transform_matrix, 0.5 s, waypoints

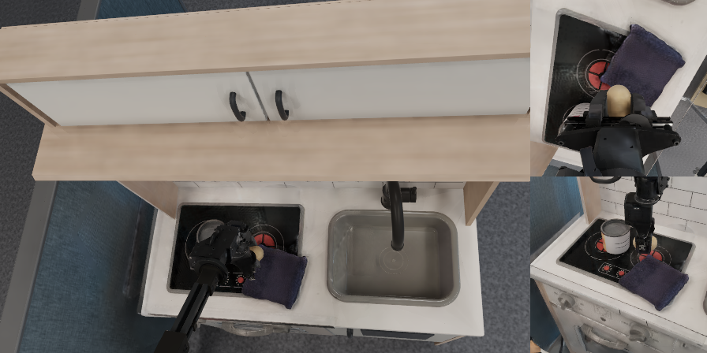R 322 -13 77, 4 1 -100, -94 -33 -5, 30. Camera 156 -246 951, 34 23 -91, 11 -97 -21
matrix: 0.335 -0.941 0.044 0.322 -0.942 -0.334 0.015 -0.013 0.001 -0.046 -0.999 0.077; gripper: 0.030

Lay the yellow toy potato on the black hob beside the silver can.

matrix: 0.316 -0.949 0.012 0.386 -0.949 -0.315 0.011 0.016 -0.007 -0.014 -1.000 0.062; gripper: 0.000
